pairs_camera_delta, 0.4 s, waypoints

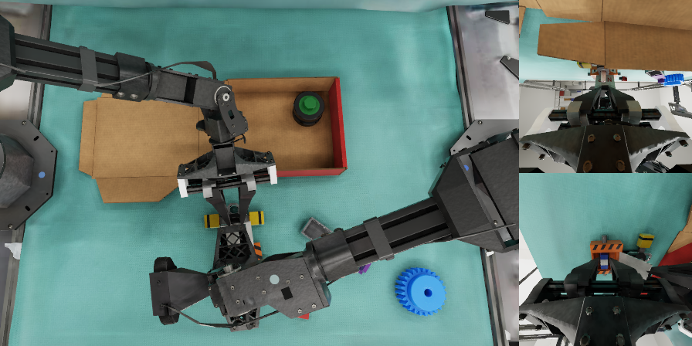R -36 168 616, -6 15 99, -14 -98 14, 23. L -42 71 597, 10 88 47, 99 -14 6, 15. Camera 680, 2 -21 -98

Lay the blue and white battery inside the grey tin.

R: position x=+4 y=+1 z=+11 rotation rx=+0.4 ry=+1.3 rz=-0.2 grip=+1 | L: position x=+0 y=+0 z=+0 rotation rx=+0.0 ry=+0.1 rz=+0.0 grip=-15
